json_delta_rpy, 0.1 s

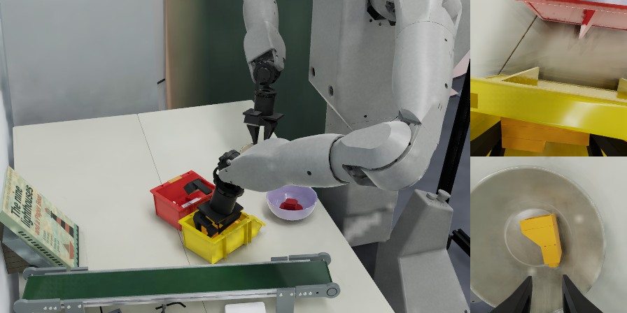R 248 -148 65, 14 20 -97, 79 -62 -1, 26. L 482 178 27, 28 -13 -95, -80 -59 -15, 64. Camera 797 1475 1054, -24 -82 -52, -96 28 0

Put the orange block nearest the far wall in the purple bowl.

{"right": {"position": {"x": 0.4, "y": -0.1, "z": -0.1}, "grip": 0.31}, "left": {"position": {"x": 0.7, "y": 0.4, "z": -1.0}, "grip": 0.26}}
